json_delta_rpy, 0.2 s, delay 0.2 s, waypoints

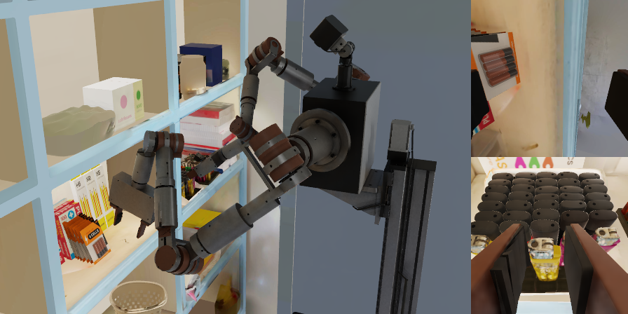R 493 -39 101, 81 1 -58, 2 -100 1, 22. L 459 439 120, 31 -2 -95, -95 3 -31, 72. Camera -332 1594 830, 35 -87 -34, -93 -37 0

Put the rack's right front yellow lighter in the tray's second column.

{"right": {"position": {"x": 5.3, "y": 1.6, "z": -5.7}, "rotation": {"roll": 0.1, "pitch": 0.2, "yaw": 0.2}, "grip": 0.26}, "left": {"position": {"x": 0.0, "y": 0.1, "z": 0.0}}}
